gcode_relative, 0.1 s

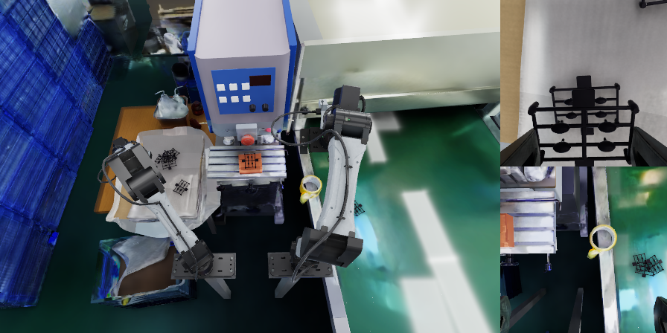R 273 -206 477, 46 0 -89, -1 -100 0, 98. L 351 430 136, 12 6 -99, 13 -99 -5, 61. Camera -180 -4 1106, 52 1 -85, -1 -100 -1

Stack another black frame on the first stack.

T2 G91 G1 X0.3 Y-0.7 Z-7.0 A-0.2 B0.3 C-0.1 S51.0
